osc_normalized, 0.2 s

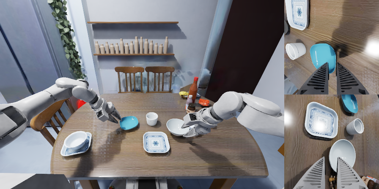R 240 -219 99, 45 23 -86, 88 5 47, 37. L 369 189 66, 31 -41 -86, -20 85 -48, 23. Base. Camera -243 24 592, 88 0 -47, 0 -100 0

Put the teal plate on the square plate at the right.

[-0.001, 0.002, -0.002, 0.002, 0.012, -0.018, 0.37, 0.020, 0.018, 0.000, 0.002, 0.011, 0.008, 0.60, 0.000, 0.000, 0.000]
